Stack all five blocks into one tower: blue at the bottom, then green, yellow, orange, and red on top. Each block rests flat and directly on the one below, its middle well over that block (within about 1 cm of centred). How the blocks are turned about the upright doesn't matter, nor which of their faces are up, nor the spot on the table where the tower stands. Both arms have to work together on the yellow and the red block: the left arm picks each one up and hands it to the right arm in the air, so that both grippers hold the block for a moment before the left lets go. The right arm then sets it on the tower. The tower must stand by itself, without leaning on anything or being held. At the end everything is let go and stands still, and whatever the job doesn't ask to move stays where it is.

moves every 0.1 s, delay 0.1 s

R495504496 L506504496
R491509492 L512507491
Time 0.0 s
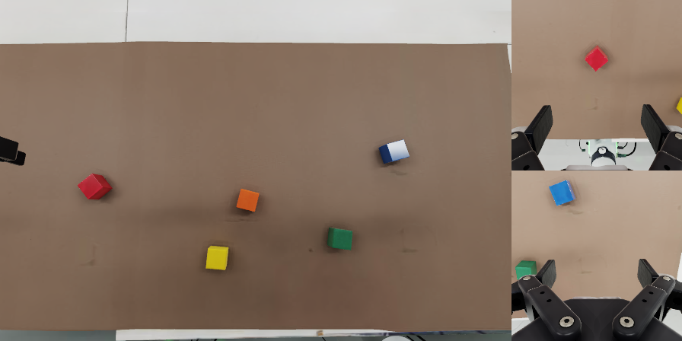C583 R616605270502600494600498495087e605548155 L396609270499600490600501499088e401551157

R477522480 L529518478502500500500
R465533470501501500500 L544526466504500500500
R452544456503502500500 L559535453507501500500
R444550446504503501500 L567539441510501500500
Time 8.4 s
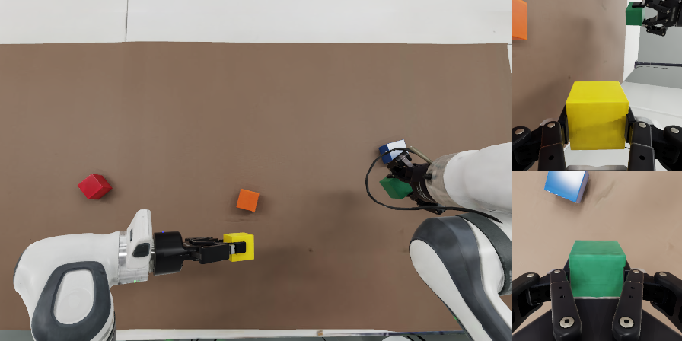C583 R587654271502600504549503413049e601548155 L497638232597525502525403500050e405549142

R530514560495527503490 L536452532504496448490
R524520551495520502490 L536452536505495449490
R520526543496515502490 L536454538505495449490
R513529529496508502490 L535456539505495456490
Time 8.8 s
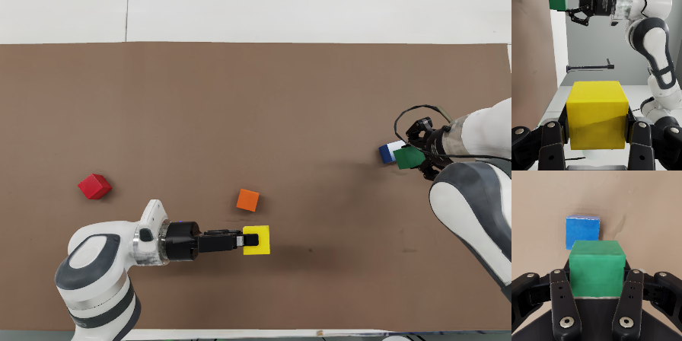C583 R595659284501600502529502404049e605552169 L507626239597476505476403501050e411553160

R507530519497504501490 L534458539505495463490
R503524513 L529463534505495475490
R501518510 L523464526506495484490
R500511508 L512468517506495490490
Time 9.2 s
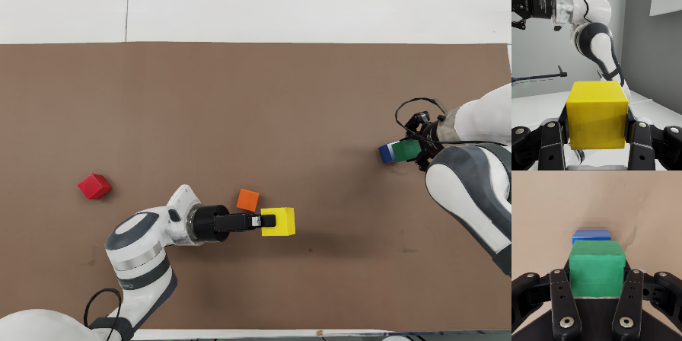C583 R596666286500600501527501404049e607555174 L515623247589456507455411502050e417559174

R500506507 L504470510506495493490
R500505507 L499473506505496494490
R500504507 L498476504505496495490
R500504507 L498476504505496495490
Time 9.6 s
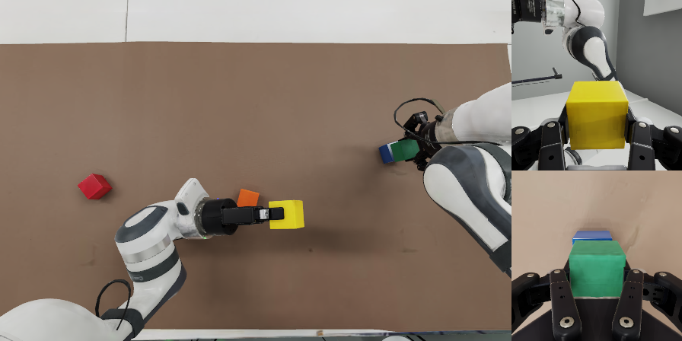C583 R596666286500600501527501404049e607555175 L517621248588454507453411501050e418561176

R500505507 L498477504505496495490
R500504506 L498480503504496496490
R500504505 L499486500503497498490
R499503504 L499491498
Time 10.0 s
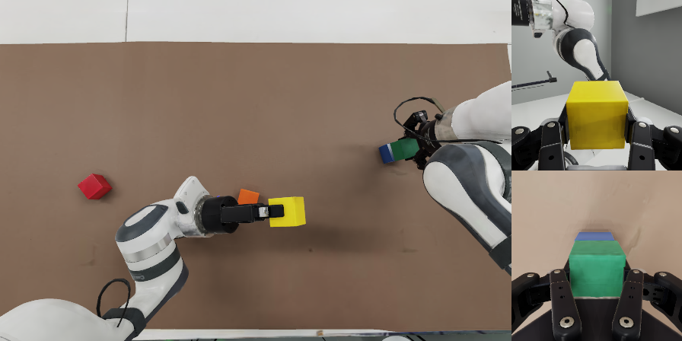C583 R597667287500600501527501404049e608556176 L517617250586450508450413497050e418561176

L498495498
L497498498
R500498498 L497501498
R501498496 L498503498
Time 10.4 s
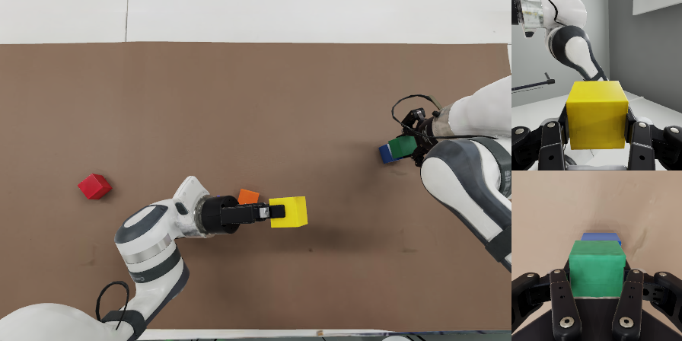C583 R596668289500600501527501404049e608556178 L517615250586449508450414495050e418560175

R501498496 L499503498
R501498497 L500502499
R501498497
R501498498
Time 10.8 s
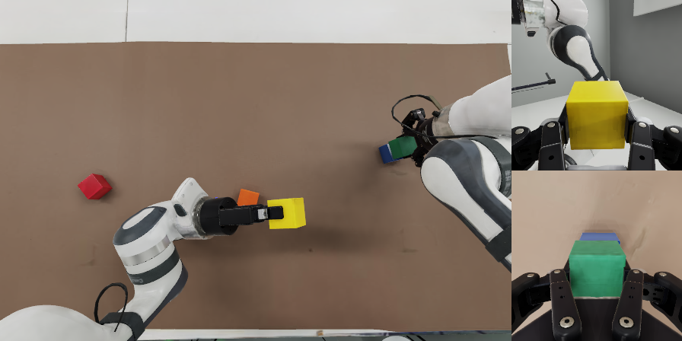C583 R596668288500600500527500404049e608556178 L516615249586450508450413496050e418560174

R501498498
R501498498
R501498498
R501498498
R501498498
R500499498
hold
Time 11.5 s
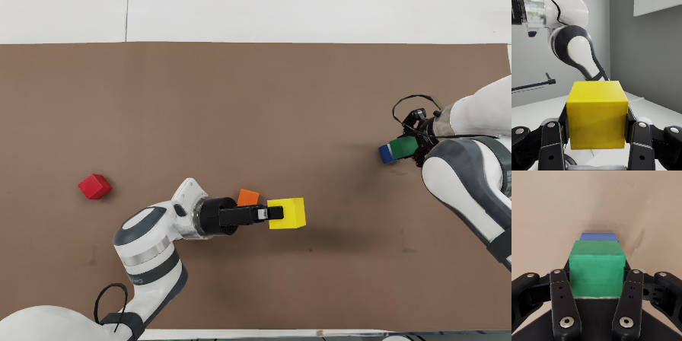C583 R596667288500600500527500404049e608556177 L516615249586450508450413495050e418560174

hold
R500501498
R500501498
R500505498
R500509498
R500511499
R499511501
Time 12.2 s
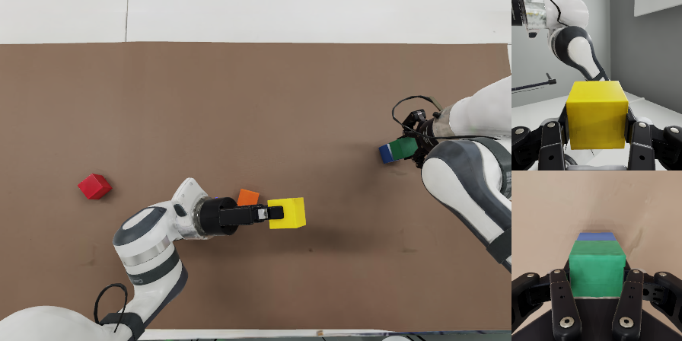C583 R596668287501600499527499404049e608556177 L516615249586450508450413495050e418560174

R499509503
R499507505
R499507505
R499507505
R499507505
R499507505
R499507505501500501538
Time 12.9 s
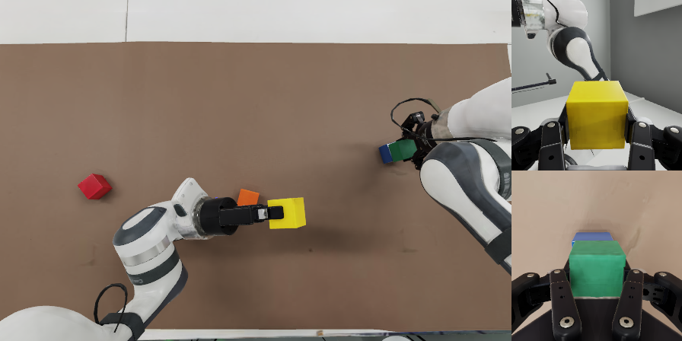C583 R596669287501600499527499404049e608556177 L516615249586450508450413495050e418560174

R499507505501500501538
R499507505501500501538
R499506504501500501533
R500497503500500501520
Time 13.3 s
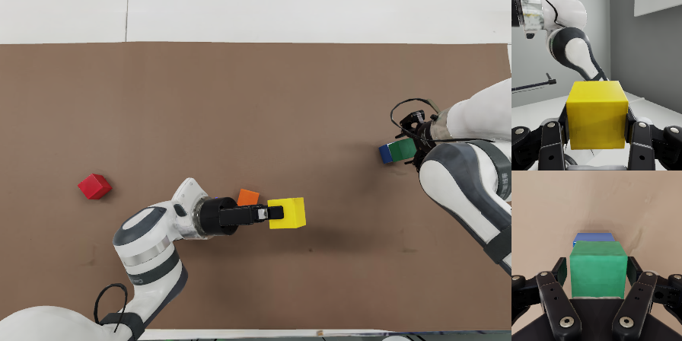C583 R596670287500600500527500404080e608556177 L516615249586450508450413495050e418560174

R500486502500500500508
R497467501500500501500
R495451499
R479435487498501508500
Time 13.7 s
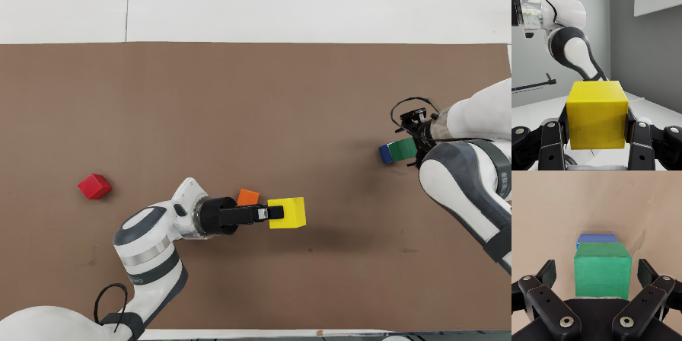C583 R596665288500600501526501404087e607555175 L516615249586450508450413495050e418560174

R463426475496502516500
R446424464494503525500
R439426459494502530500
R436431456494502532500
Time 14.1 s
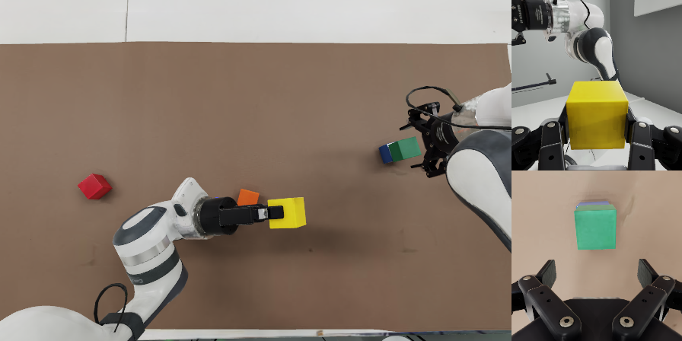C583 R585648282483599498521501402087e605552168 L516615249586450508450413495050e418560174

R435436456494502533500
R433440454495502534500
R432443452495501534500
R431444450496501534500
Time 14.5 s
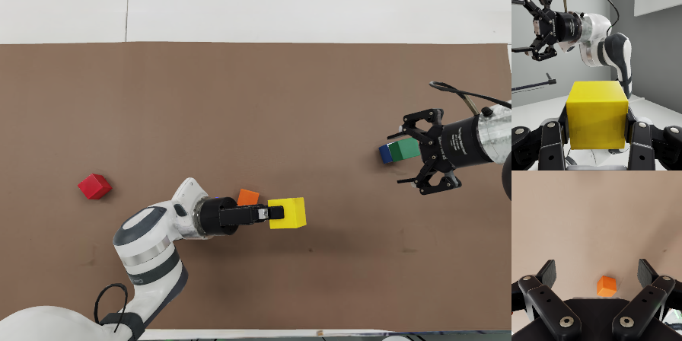C583 R563630270449586493514500401087e603548157 L516615249586450508450413495050e418560174

R430444450496502534500
R429447450497502534500
R427449451497502534500
R425460454499501529500
